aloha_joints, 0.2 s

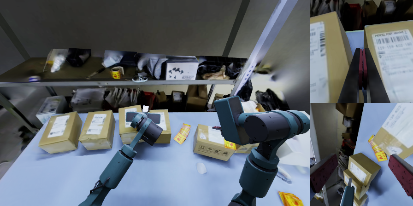R joints 143 -122 71 113 -26 -119 -97, 559 -243 249, 66 14 -74, -70 -25 -67, 67. L joints -111 -135 128 -80 53 77 -30, 672 50 133, 70 -6 -71, -8 -100 0, 0. Base. Camera 206 3 665, 73 0 -68, 1 -100 0
[-1.931, -2.349, 2.230, -1.404, 0.920, 1.337, -0.526, 0.00, 2.501, -2.137, 1.237, 1.969, -0.460, -2.073, -1.698, 0.78, 0.000, 0.000, 0.000]

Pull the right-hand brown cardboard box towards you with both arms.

[-1.931, -2.349, 2.230, -1.404, 0.920, 1.337, -0.526, 0.00, 2.502, -2.130, 1.245, 1.926, -0.424, -2.042, -1.683, 0.76, 0.000, 0.000, 0.000]
